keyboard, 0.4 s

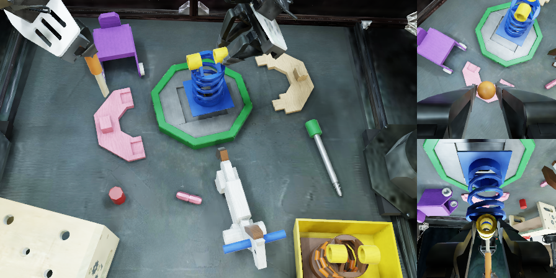R 51 521 430, -64 74 -21, 28 -3 -96, 28. L -169 427 362, 37 87 33, 69 -2 -72, 19. Camera 699, 4 90 44, 100 -5 0

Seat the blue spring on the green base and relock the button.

R> a4 f8 k1 j2 x28 L> x19
